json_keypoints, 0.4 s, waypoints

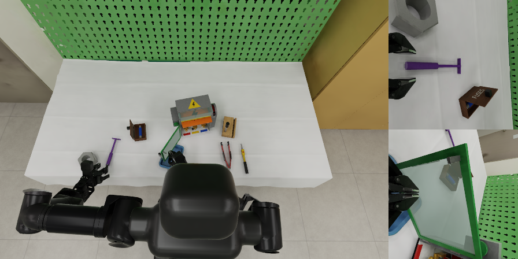R 378 143 102, 72 55 -43, 61 -79 0, 0. L 301 523 62, 76 -8 -64, -11 -99 -1, 39. Camera -21 12 1269, 43 0 -90, 3 -100 1
{"right": {"points": [292.0, 77.0, 153.5, 372.0, 150.8, 102.0, 384.1, 135.0, 102.1]}, "left": {"points": [209.4, 533.2, 139.2, 297.8, 493.9, 62.3, 304.3, 552.8, 62.6]}}

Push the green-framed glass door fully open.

{"right": {"points": [305.4, 106.7, 155.1, 381.6, 184.2, 101.8, 401.4, 157.9, 102.1]}, "left": {"points": [209.5, 533.1, 139.1, 297.9, 493.6, 62.1, 304.5, 553.0, 62.4]}}
